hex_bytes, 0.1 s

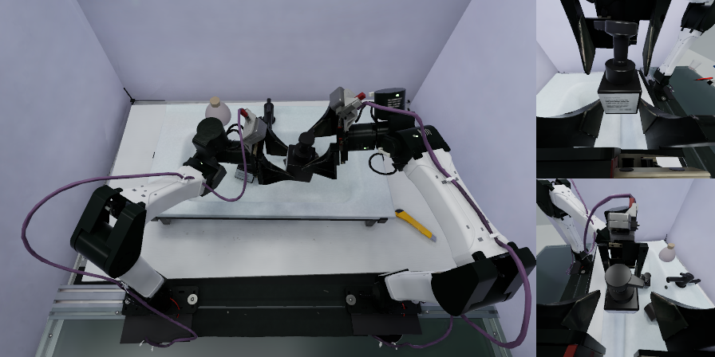R 92 529 392, -97 23 11, 11 0 99, 93. L 57 580 389, 99 -9 -10, -11 -3 -99, 64. Camera 854, 0 86 51, 100 0 0

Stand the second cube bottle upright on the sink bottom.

7EC7FA7ED7F67A78030418008008008008008007B8
